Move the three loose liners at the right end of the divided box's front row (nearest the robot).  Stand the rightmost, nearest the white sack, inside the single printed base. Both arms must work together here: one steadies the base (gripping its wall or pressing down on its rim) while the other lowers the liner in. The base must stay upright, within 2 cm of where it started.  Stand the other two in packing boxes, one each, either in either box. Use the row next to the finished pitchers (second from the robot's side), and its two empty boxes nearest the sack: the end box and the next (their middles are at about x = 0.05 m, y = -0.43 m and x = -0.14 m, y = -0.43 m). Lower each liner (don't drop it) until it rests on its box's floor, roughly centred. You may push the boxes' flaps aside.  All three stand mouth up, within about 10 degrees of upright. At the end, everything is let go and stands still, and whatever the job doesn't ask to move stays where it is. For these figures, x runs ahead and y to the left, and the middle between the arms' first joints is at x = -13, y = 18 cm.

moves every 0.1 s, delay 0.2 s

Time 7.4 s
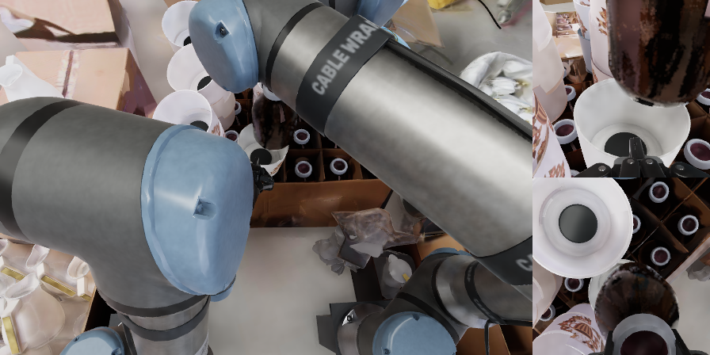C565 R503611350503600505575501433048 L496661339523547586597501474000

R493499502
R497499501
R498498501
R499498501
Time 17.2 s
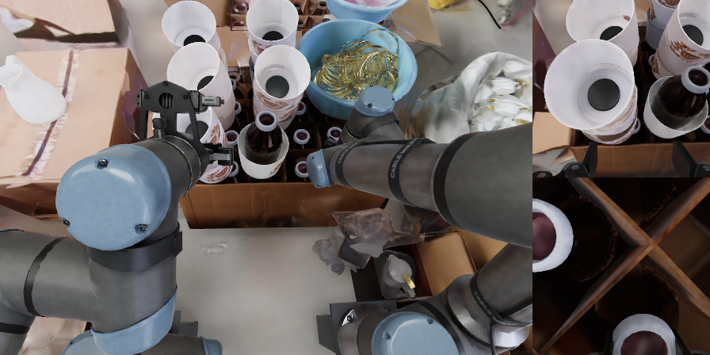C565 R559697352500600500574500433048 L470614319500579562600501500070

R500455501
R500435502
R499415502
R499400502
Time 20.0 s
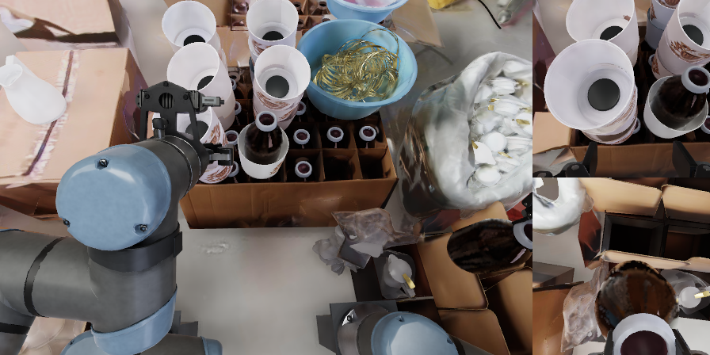C565 R625627277500600500519500402048 L470614319500579562600501500069

R528502465500508500490
R518500479501505500490
R510500489
R505499495
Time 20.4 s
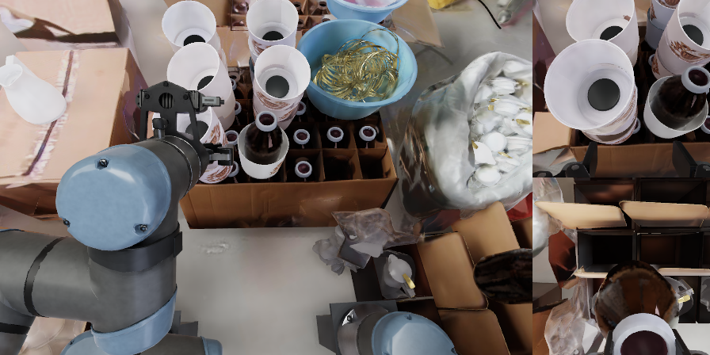C565 R634628265500600499510499400048 L470614319500579562600501500069

R502499499
hold
hold
hold
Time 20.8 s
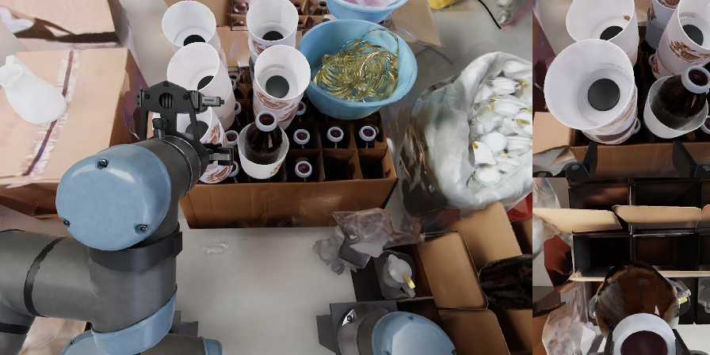C565 R635628263500600500508500400048 L470614319500579562600501500069

R508499493
R516500484
R532501468500500502490
R545502454
R558506440500500504490
R567510430500500504490
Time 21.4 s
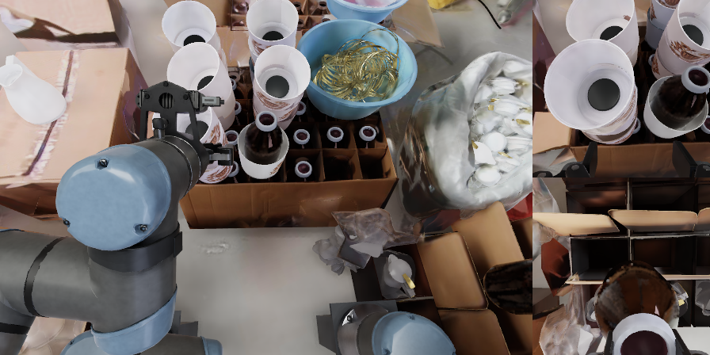C565 R641628257499600500508500400048 L470614319500579562600501500069

R561533433500500504490
R552555439500500503490
R531576456
R513590471
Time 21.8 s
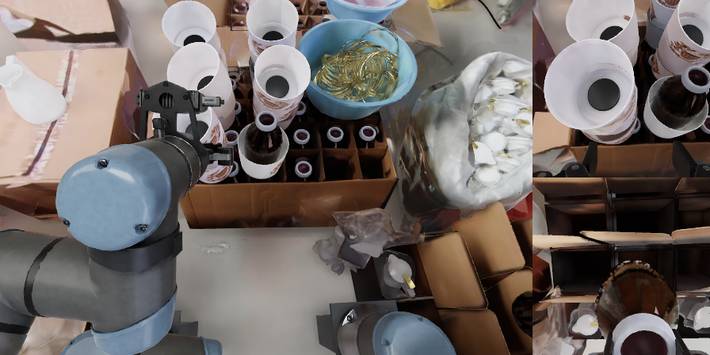C565 R656635242496600500508500400048 L470614319500579562600501500069

R495595483500500502490
R483594491
R476592495500500503490
R472589496
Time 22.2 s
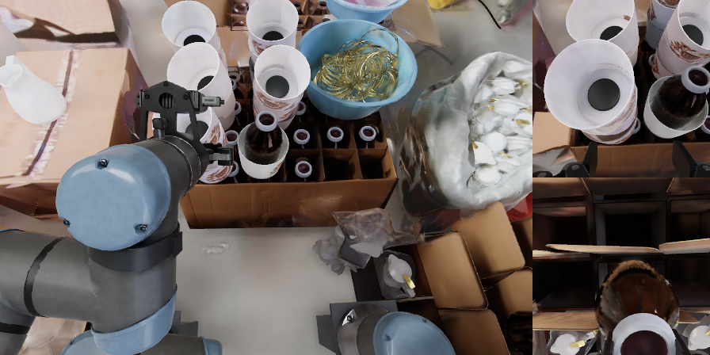C565 R658654237495600500508500400048 L470614319500579562600501500069

R475589498
R478590498
R485590499
R490591499
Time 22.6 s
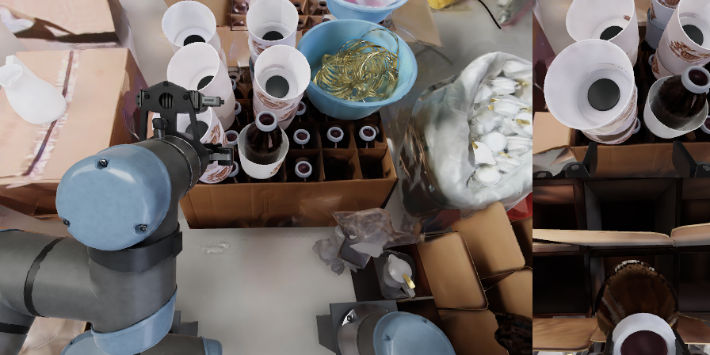C565 R652676236493600500508500400048 L470614319500579562600501500069

R493591499
R495591499
R496584499
R496576499
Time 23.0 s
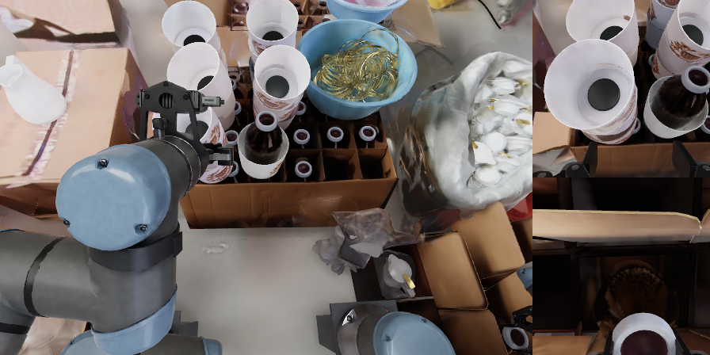C565 R651701236493600500508500400048 L470614319500579562600501500069

R497567500
R497560500
R497555500
R497553500499500499490
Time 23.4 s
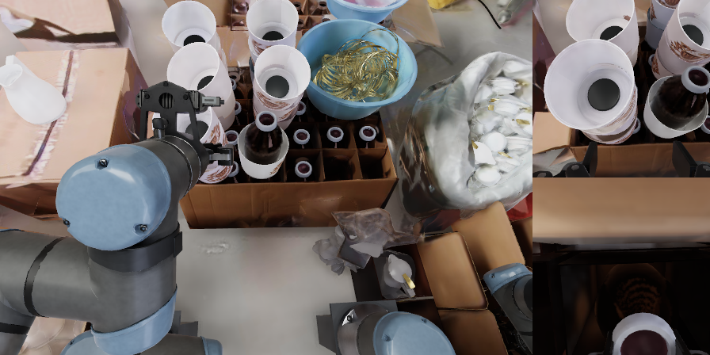C565 R650718236493600500508500400048 L470614319500579562600501500069

R496551500500500498490
R495550500500500496490
R495546499500500495490
R494542499500500495490
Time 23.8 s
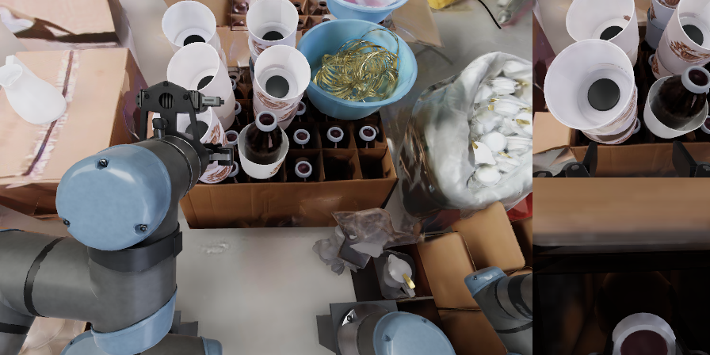C565 R650730236494600500508500400048 L470614319500579562600501500069

R495534499500500496490
R496527499
R497518499
R498511499
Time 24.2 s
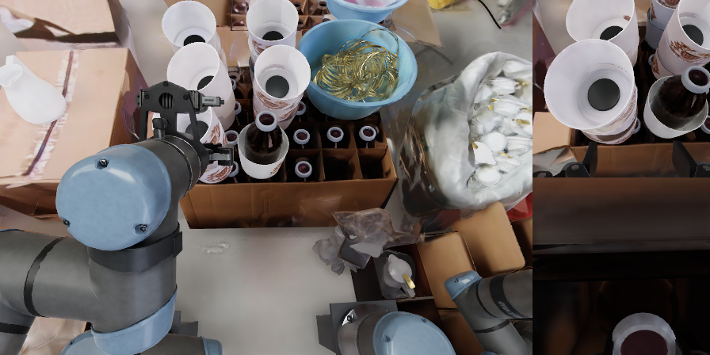C565 R649738236498600500508500400048 L470614319500579562600501500069

R499506500
R500503500
hold
hold
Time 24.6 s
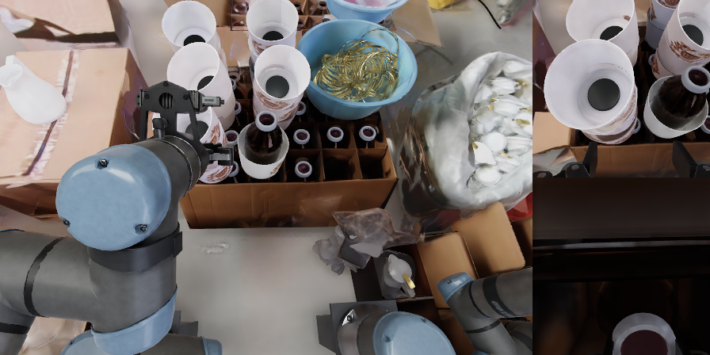C565 R648741236499600500508500400048 L470614319500579562600501500069

hold
hold
hold
R498500499499500501522
R498500499499500501522
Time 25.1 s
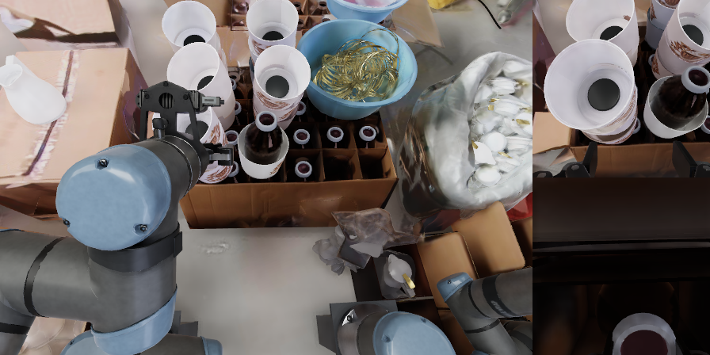C565 R649741236499600500508500400048 L470614319500579562600501500069

R498500499499500501522
R498500499499500501522
R499488500500500500518
R500477500
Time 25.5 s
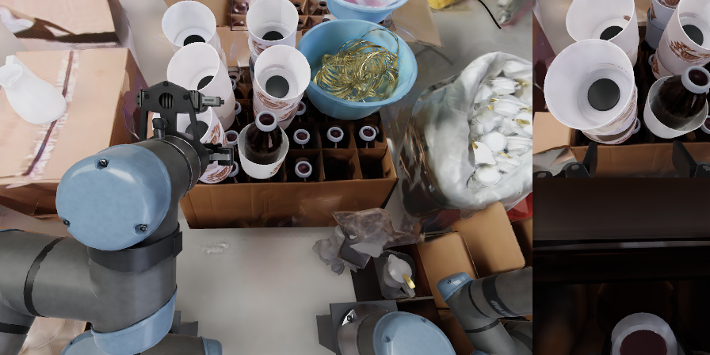C565 R648741236498600500508500400067 L470614319500579562600501500069

R501454500
R501435500
R502415501
R502401502
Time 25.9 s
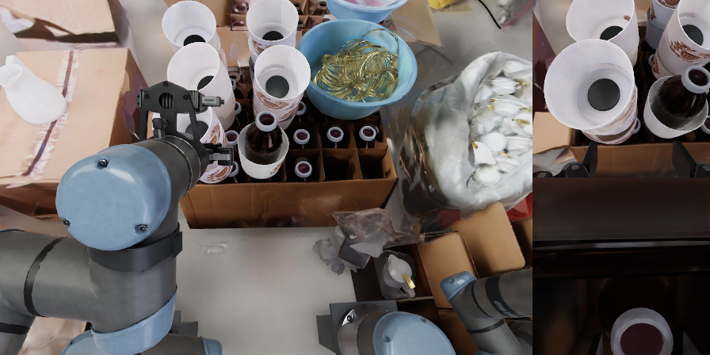C565 R649734236498600500508500400069 L470614319500579562600501500069

R502392503
R502387503
R502384503
R503383503
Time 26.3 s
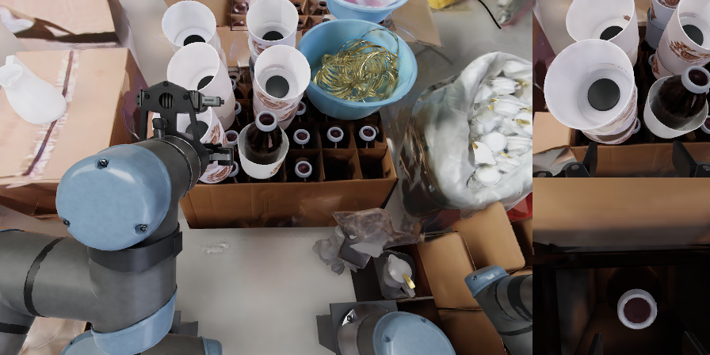C565 R650707237498600500508500400069 L470614319500579562600501500069

R500382506
R497382508
R482392522500503500500
R468401534500507500500
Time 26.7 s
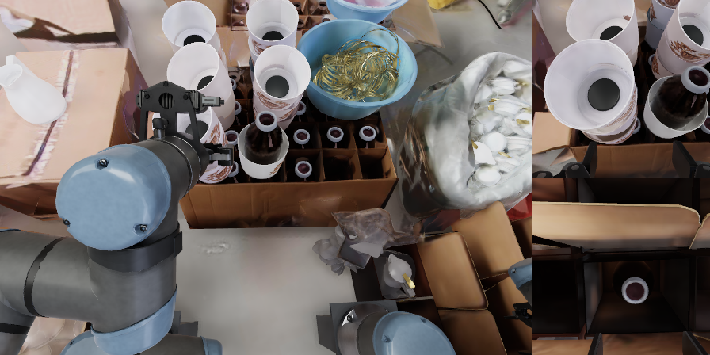C565 R651680238498600500508500400069 L470614319500579562600501500069

R449427550500512500500
R435449562500516500500
R425472570500518500500
R419488574500519500500
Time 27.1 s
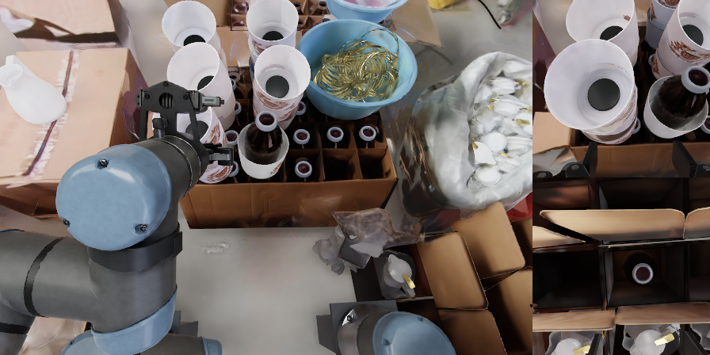C565 R641660250499600500500500400069 L470614319500579562600501500069

R416497576500520500500
R415502577500520500500
R414504577500520500500
R414506577500520500500
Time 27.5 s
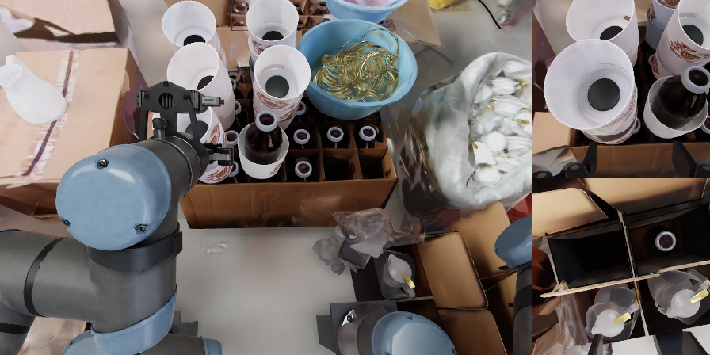C565 R625658266499600500485500401069 L470614319500579562600501500069

R413506577500520500500
R413506576500520500500
R413506577500519500500
R413506577500519500500
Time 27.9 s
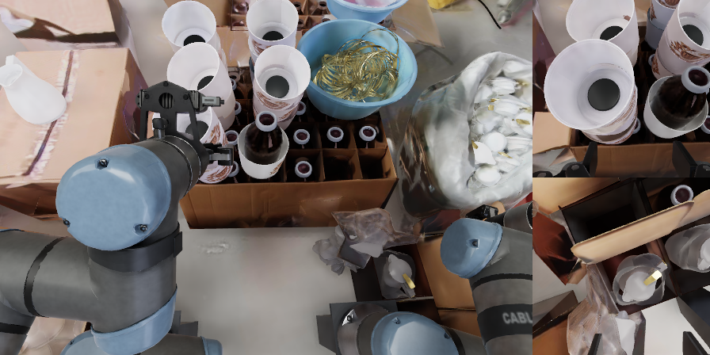C565 R602659288499600500467500406069 L470614319500579562600501500069

R414506578500519500500
R414505579500520499500
R414507578500520499500
R413508578500520499500
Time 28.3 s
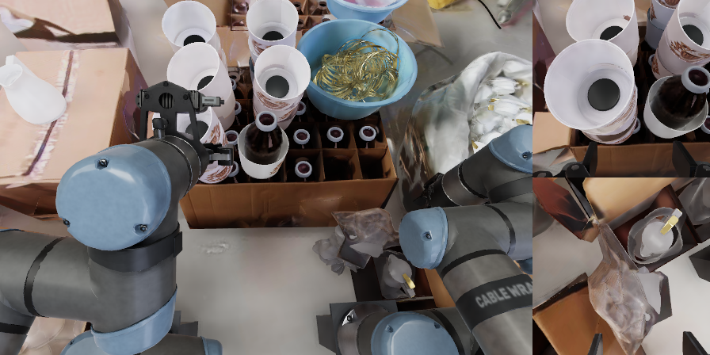C565 R584661305499600500454500411069 L470614319500579562600501500069

R413513576500520500500
R412518575500519500500
R412527571500514500500
R412534568500510500500
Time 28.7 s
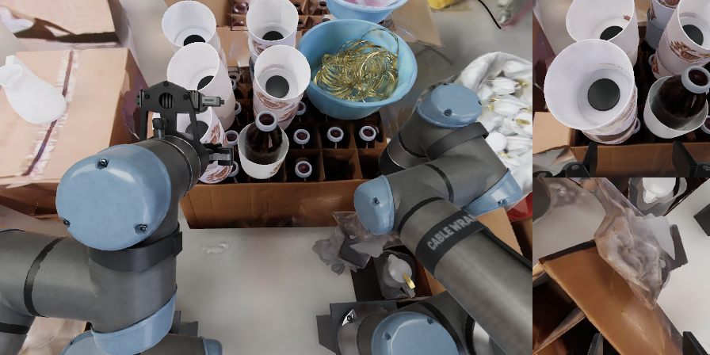C565 R561664327500600500438500421069 L470614319500579562600501500069

R418539560500505500500
R424541554
R438537542
R450532532
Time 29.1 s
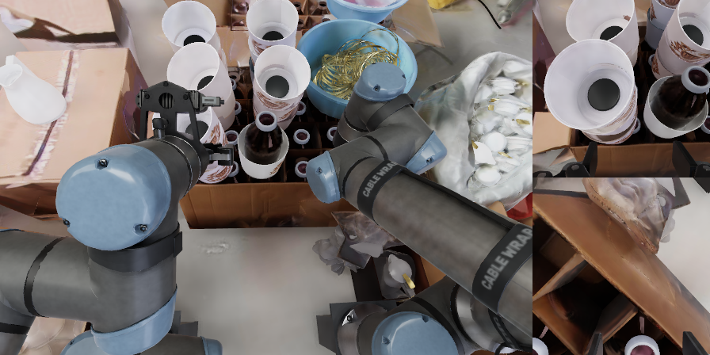C565 R542672342500600500434500425069 L470614319500579562600501500069

R467522521
R480513512
R489507506
R495503503
